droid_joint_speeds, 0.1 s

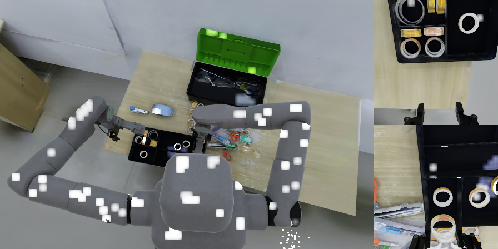R joints 95 16 -116 -101 3 4 63, 320 -23 75, -1 1 -100, 21 98 0, 35. L joints -109 78 124 -109 -5 20 -74, 339 362 110, 0 -1 -100, -98 19 0, 47. Camera -9 24 1211, 33 2 -94, 1 -100 -2

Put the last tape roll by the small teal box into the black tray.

[-0.03, -0.43, 0.08, 0.37, 0.16, 0.04, 0.05, 0.71, 0.00, 0.00, 0.00, 0.00, 0.00, 0.00, 0.00, 0.31]
